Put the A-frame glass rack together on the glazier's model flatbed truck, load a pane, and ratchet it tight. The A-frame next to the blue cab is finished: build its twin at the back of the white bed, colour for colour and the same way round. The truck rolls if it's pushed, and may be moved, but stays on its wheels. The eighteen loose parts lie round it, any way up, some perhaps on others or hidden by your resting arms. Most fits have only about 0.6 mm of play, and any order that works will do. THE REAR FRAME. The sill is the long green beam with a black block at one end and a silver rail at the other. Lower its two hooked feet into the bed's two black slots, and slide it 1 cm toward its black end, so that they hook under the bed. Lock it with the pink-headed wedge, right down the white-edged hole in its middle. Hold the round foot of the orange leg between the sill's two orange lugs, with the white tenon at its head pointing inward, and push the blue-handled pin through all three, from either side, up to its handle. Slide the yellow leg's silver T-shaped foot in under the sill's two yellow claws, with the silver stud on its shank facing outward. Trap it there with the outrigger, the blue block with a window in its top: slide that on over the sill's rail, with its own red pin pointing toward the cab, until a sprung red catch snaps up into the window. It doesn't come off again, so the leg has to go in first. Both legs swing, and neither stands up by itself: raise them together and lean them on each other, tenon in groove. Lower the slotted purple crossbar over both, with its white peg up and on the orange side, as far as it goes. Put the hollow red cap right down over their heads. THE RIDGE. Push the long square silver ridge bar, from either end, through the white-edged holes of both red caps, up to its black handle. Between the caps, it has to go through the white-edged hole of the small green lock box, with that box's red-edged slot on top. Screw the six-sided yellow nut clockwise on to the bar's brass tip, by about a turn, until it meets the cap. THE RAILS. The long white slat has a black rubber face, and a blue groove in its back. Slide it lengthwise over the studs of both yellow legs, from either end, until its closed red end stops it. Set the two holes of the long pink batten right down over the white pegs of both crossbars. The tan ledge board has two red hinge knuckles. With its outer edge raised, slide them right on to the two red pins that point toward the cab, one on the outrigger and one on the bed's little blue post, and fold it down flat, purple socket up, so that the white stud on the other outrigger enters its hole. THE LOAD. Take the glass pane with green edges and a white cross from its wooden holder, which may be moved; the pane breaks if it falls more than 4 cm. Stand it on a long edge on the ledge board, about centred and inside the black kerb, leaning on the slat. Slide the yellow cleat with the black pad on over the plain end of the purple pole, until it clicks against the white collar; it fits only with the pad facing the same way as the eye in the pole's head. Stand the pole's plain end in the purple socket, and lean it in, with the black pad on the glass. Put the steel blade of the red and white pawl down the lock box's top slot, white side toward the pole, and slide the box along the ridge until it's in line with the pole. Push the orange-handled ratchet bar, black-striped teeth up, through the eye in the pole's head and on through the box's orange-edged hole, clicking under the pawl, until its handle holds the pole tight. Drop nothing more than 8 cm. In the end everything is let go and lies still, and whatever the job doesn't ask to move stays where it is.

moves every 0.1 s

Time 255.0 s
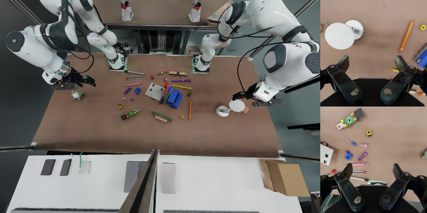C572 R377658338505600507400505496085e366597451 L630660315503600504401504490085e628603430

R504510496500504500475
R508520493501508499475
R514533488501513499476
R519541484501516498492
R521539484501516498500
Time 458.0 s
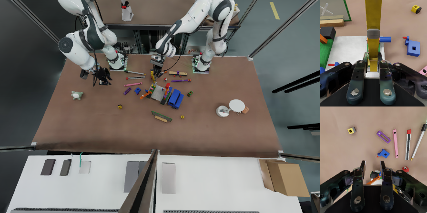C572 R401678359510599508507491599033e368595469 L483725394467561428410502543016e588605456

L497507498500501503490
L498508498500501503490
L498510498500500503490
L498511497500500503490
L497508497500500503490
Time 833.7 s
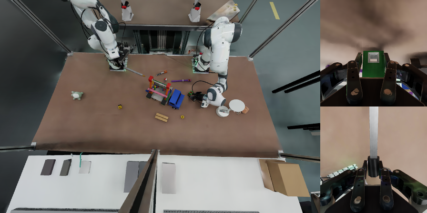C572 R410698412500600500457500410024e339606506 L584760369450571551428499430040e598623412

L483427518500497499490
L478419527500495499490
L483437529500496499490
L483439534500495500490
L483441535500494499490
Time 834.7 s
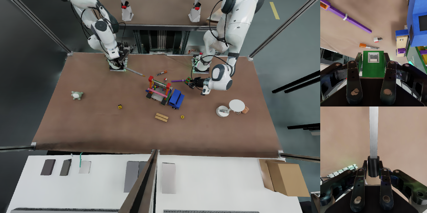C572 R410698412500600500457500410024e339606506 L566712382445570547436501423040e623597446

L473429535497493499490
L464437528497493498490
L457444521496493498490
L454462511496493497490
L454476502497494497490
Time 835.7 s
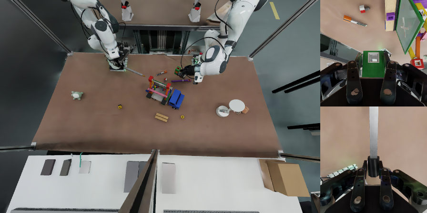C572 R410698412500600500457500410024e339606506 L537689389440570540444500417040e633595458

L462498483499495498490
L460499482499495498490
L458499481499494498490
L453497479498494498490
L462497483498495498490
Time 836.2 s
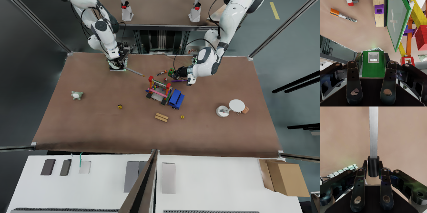C572 R410698412500600500457500410024e339606506 L523689385439570537447500415040e624596454

L463497484499495498490
L464496484499495498490
L462495483499494499490
L459495483499494499490
L458496483499494499490
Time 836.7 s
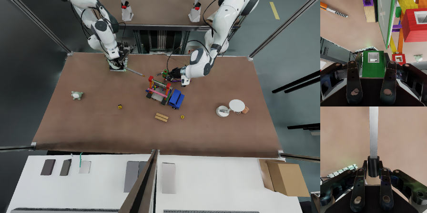C572 R410698412500600500457500410024e339606506 L511689382438570536450500413040e615597450

L459497483499494499490
L459497483499494499490
L460497483499494499490
L460499483499495499490
L461500483499495499490
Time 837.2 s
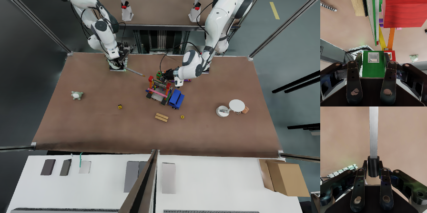C572 R410698412500600500457500410024e339606506 L500690378438570534453500412040e607600447

L464501484499496500490
L473499487499496500490
L480502489499496500490
L486504491499496500490
L489504492499496500490
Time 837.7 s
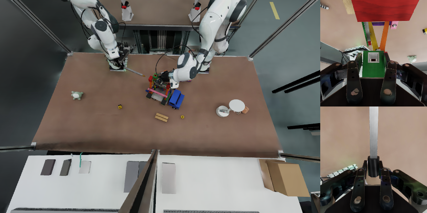C572 R410698412500600500457500410024e339606506 L492694376438571533454501411040e600603444

L490504493499497500490
L490500494499497500490
L491500494499497501490
L492500494498497501490
L493502494498498501490
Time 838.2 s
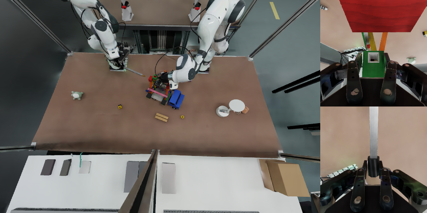C572 R410698412500600500457500410024e339606506 L491697375438571533455502411040e598604443

L493502495
L494500495
L494498495498498501490
L494495495498498501490
L494494495498498502490
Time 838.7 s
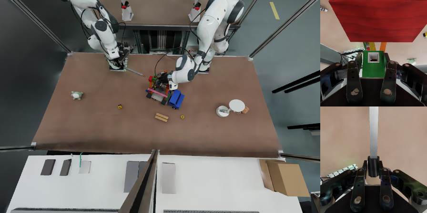C572 R410698412500600500457500410024e339606506 L491699375438571533455502411040e597604443

L494494495498498502490
L494494495498498502490
L495494496
L498495497
L500496498
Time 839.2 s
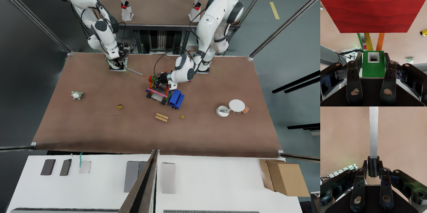C572 R410698412500600500457500410024e339606506 L489698374437571531456500410040e597604443

L502497498
L502498500
L501498501
L501499502
L500499503
L501499502
L501499502
L501499501
L501499501
L501499501
L501499501
L501499502
L501500502
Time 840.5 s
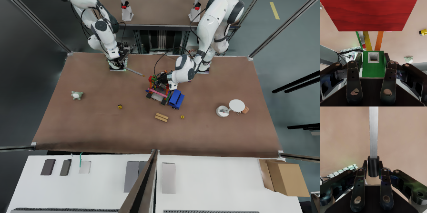C572 R410698412500600500457500410024e339606506 L489697374436571531456499410040e597604443

L501500502
L502501502
L502501502
L500501503
L498501504
L498501503
L498500502
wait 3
R507501497
R513502494499500499490
R514502493
R518502491
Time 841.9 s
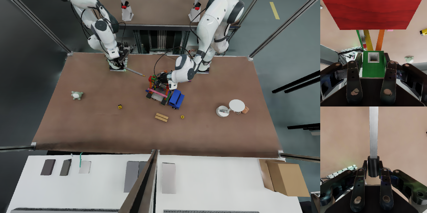C572 R411698411500600499457500410024e339606506 L489697374436571531456500410040e597604443

R520503491499501499490
R522504491
R523505491499501499490
R521506492
R522506492
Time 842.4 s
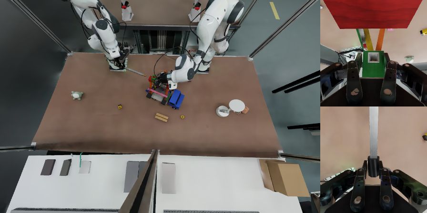C572 R413697410502600496458497409024e340606505 L488697375436571531456500410040e597604443

R522506492
R523506492502502500490
R521506493502503500490
R519506494502503501490
R517506495502503501490
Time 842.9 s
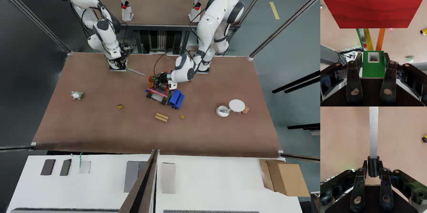C572 R415697408502600496458497409024e341605503 L488697375436571531456500410040e597604443

R516506496502503500490
R515506497502503500490
R515506497501503500490
R512506497
R509506498
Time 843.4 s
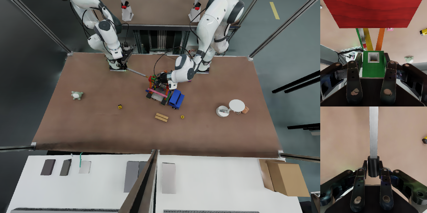C572 R418698408502600496456498410024e343603501 L488697375436571531456500410040e597604443

R504505499
R501503499
hold
R498499501
R498498501
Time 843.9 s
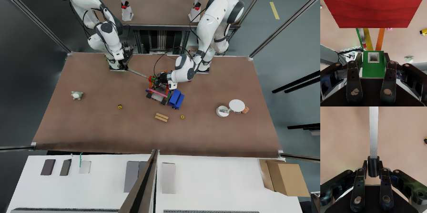C572 R419699407501600498456499410024e345602499 L488697374436571531456500410040e597604443

R498498501
R498498501
R498498501
R498498501
R498498501
R498498501
R498498501
R498499501
R498499501
R497500502
R497502502
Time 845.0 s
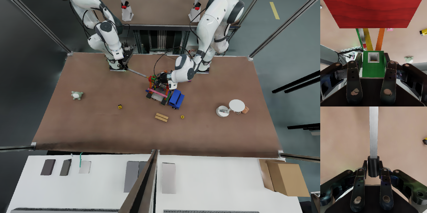C572 R420698407502600497456498410024e344602499 L488697374436571531456500410040e597604443

R497502502
R497503502
R497502502
R498501501
hold
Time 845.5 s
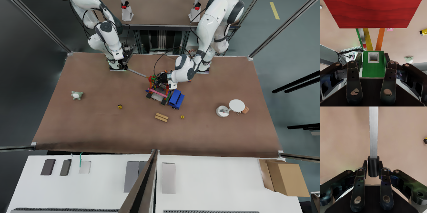C572 R419699407502600497456498410024e344602499 L488697374436571531456500410040e597604443

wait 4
R501501499
R504501498
R504501498
R504501498
R504501498
R504501498
R504501498
R504501498
R504501498
R504501498
R504501498
R503501498
R503501498
R503501499
R502501499
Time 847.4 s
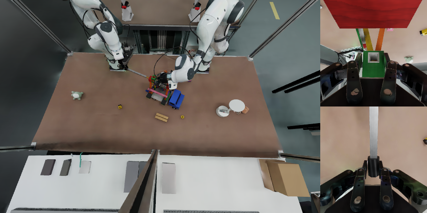C572 R420699407502600497456498410024e344602499 L488697374436571531456500410040e597604443

R502500499
hold
hold
hold
hold
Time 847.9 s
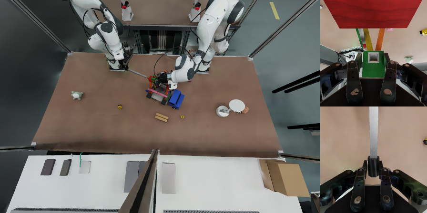C572 R420699407502600497456498410024e345601498 L488697374436571531456500410040e597604443

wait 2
R501500500
R502500500
R504500499
R505500498
R506500498
R506500497
R507501497
R507501497
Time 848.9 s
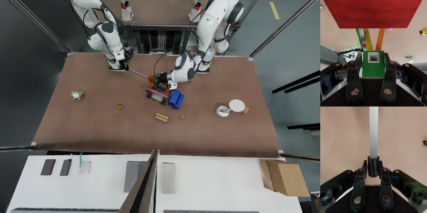C572 R421699406501600497456498410024e346601497 L488697374436571531456500410040e597604443

R506500497
R504500498
R503500498
R502500499
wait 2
R504500498
R506500497
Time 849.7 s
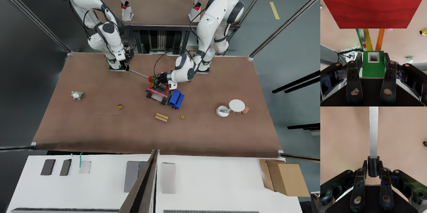C572 R423699406501600497456498410024e347600496 L488697374436571531456500410040e597604443

R507500496
R509499496
R507500497
R506501498
R505501497
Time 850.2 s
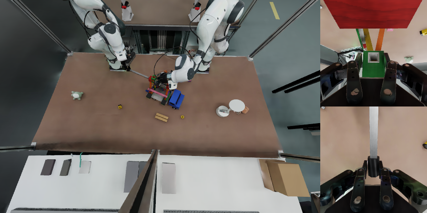C572 R425699405502600497456498410024e348599494 L488697374436571531456500410040e597604443

R503501496
R503499496
R502498496
R503497498
R503497499
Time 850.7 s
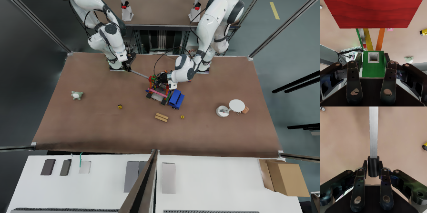C572 R427699403502600497456498410024e349599492 L488697374436571531456500410040e597604443

R504498500
R505498501
R505499500
R506500500
R506501499
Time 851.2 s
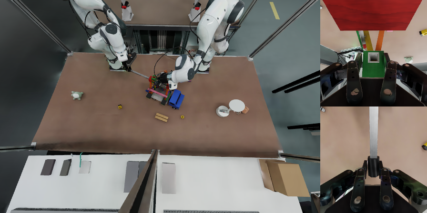C572 R427699403502600497455498410024e350598492 L489697374436571531457500410040e597604443

R507501497 L499500502
R507501496 L499500502
R508501495 L499500502
R509500495 L498500502
R510499496 L498500502
R512498495 L497500503
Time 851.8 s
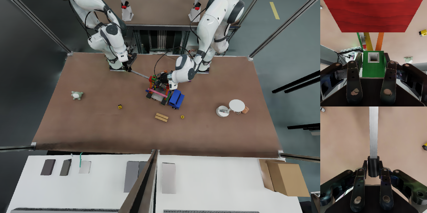C572 R428700403501600498455498410024e351598491 L489697374436571530457500410040e598604443

R515498494 L497500503
R517497493 L497500503
R500500500500500500490 L500500500
R500500500
hold
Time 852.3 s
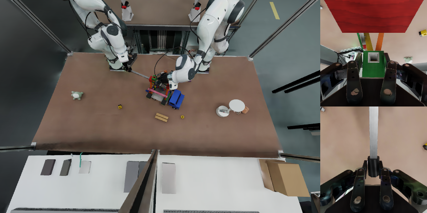C572 R428700403500600498455499411024e351598491 L489697374436571530457500410040e598604443

hold
R497499501
R494499503
R492499504
R489500505
R486499506
R485499507
R486499507
R486499506
R486499506
R486499506
R486499506
R487498506 L500500498
R489498505 L501500496
R492498503 L502501495
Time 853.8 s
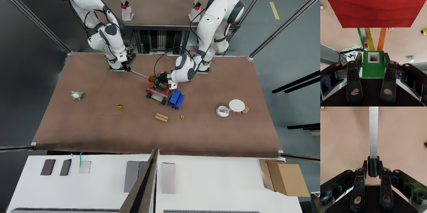C572 R425701405501600498454499411024e349599493 L489697375436570531456500410040e598604443

R496497501 L502501495
R499497499 L502501497
R500498497 L501501498
R501499497
R501500497
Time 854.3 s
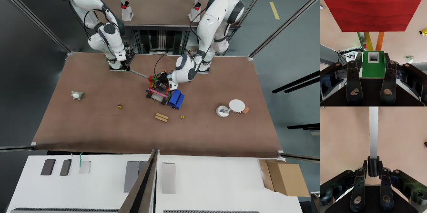C572 R424700406501600498455499411024e347600495 L489697374436570531456500410040e598604443

R501500497
R501500497
R501500497
R501500497
R501500497
R501500497
R501500497
R501500497
R501500497
R501500498
R501500498
R501501498
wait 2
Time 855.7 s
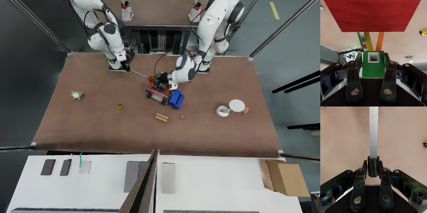C572 R424700405501600498456498410024e348599494 L489697374436571531456500410040e598604443

hold
hold
hold
L499500501
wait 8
R500498501
R499495501499500501490
R499495501
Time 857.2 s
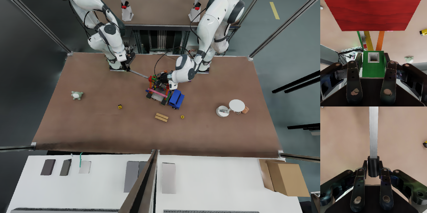C572 R424700405501600498456498410024e348599494 L489697374436571531456500410040e598604443

R500495501
R500495501
R500496501
R500496502
R500496502
R500496502
R500497501
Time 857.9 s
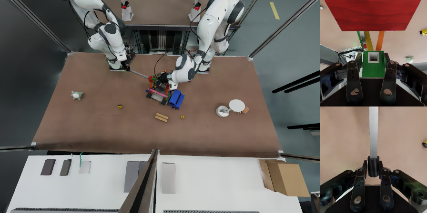C572 R424699405500600497456498410024e348599494 L489697374436571531456500410040e598604443

R500498501
hold
hold
hold
hold
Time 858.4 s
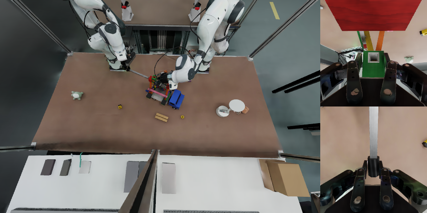C572 R424699405500600497456497410024e348599494 L489697374436571531456500410040e598604443

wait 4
L499501501
L497501502500500499490
L497501502
L497501501
hold
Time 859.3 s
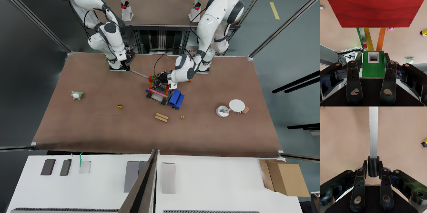C572 R424698405500600497456497410024e348599494 L489697375437571531456500410040e598604443

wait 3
R501501500
R504501499
R505502499
R506503498
R506503497
R507503495
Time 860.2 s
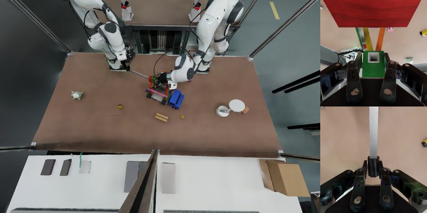C572 R425698405500600497455497411024e348599494 L488697374437571531456500410040e597604443

R508502494
R509501493
R510500493
R511499493
R513500494
R514500494
R514502494
R515503493
R515504492
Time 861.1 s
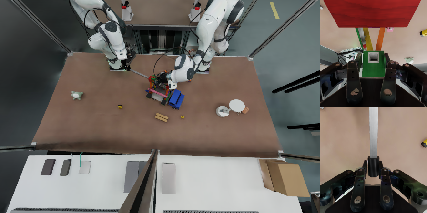C572 R426698405500600496455496411024e348599494 L488697374437571531456500410040e597604443

R515505491
R515505489
R516505488
R517504489
R517504490
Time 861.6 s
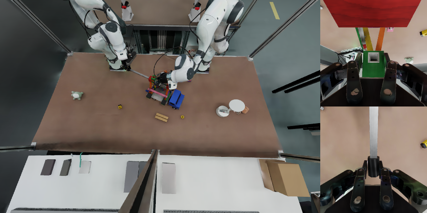C572 R426698404500600496455496411024e349599494 L488697374437571531456500410040e597604443

R519504489
R521504489
R521504488
R521505488 L501501501
R521505488 L500502503
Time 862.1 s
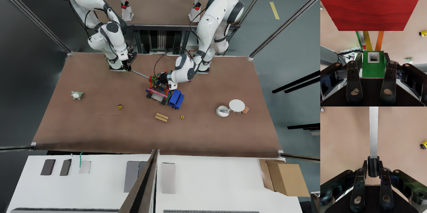C572 R428697403500600496455496411024e350598492 L489697374437571530457500410040e597604443

R522505489 L498502503
R522505488 L497502502
R524505488 L496500502
R525505487 L496498502
R526505487 L496497503
R500500500500500500490 L500500500
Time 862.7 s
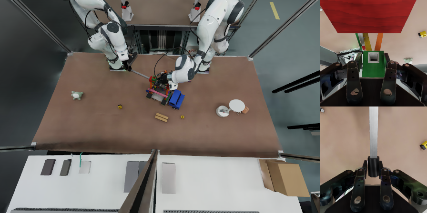C572 R428697403499600496455496411024e351598492 L489697373437572530457500410040e597604442

R500500500 L500500500500500500490
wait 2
R497501501
R494501503
R492501504
R490501505
R488501505
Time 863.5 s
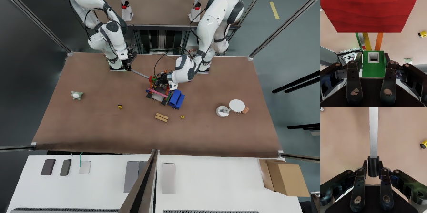C572 R427697404499600496455496411024e350599493 L489697373437572530457500410040e597604442

R489501504
R492501503
R494502502
R496502501
R497502500
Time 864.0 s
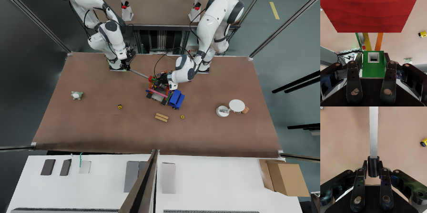C572 R425697405499600495455496411024e348600495 L489697373437572530457500410040e597604442

R498502500
R498501500
hold
hold
hold
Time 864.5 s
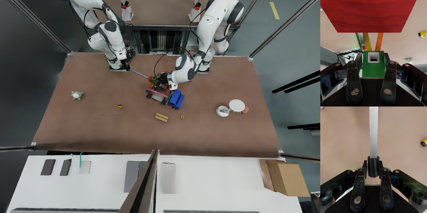C572 R425697405499600496455496411024e348600495 L489697373437572530457500410040e597604442

hold
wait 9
R502503499500499498490
R502506498499499495490
R502506498499499495490
R503505499500499496490
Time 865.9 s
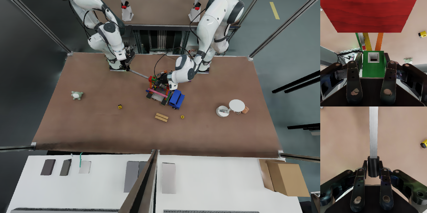C572 R424698404501600495456496410024e347600495 L489697373437572530457500410040e597604442

R503502501500500497490
R504501501
R504501501
R504501500
R504501501
R504500501
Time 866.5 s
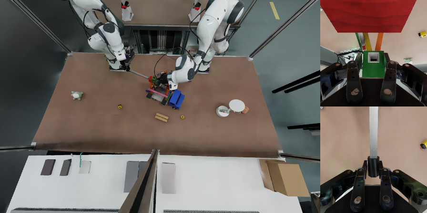C572 R424699404502600495456496410024e346600495 L489697373437572530457500410040e597604442

R504500501
R503499502
R503499501
R502499501
hold
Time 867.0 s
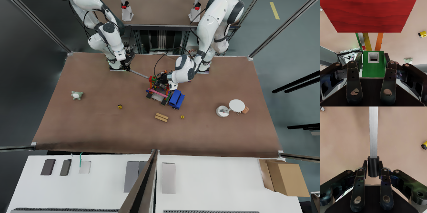C572 R425699404503600495456497410024e346600495 L489697373437572530457500410040e597604442

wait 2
L498498503
L496496505
L496496505
L497497505
L498498505
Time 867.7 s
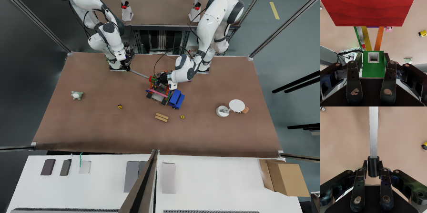C572 R425699404504600495456497410024e346600495 L489697373437572530457500410040e597604443

L499499504
L499499504
L499499504
L500499504
L500499503
L501499502
L501499501
L501499501
L501499501
L501499501
L502499502
L502499502
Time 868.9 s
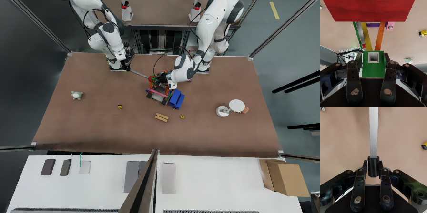C572 R425699404504600495456497410024e346600495 L488697374437572530457500410040e597604443

L502499502
L502500502
L502500502
L502501501
hold
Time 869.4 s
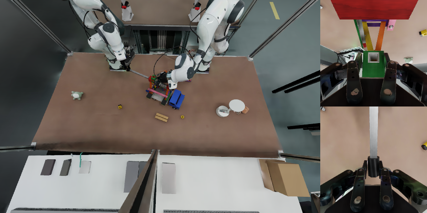C572 R425699404504600495456497410024e346600495 L488696374437572530457500410040e598604443

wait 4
R501500499
R502501499
R503502499
R505503499
R505503497
R506503496
R506502495
R507501494
R508501495
R509501495
R510503496
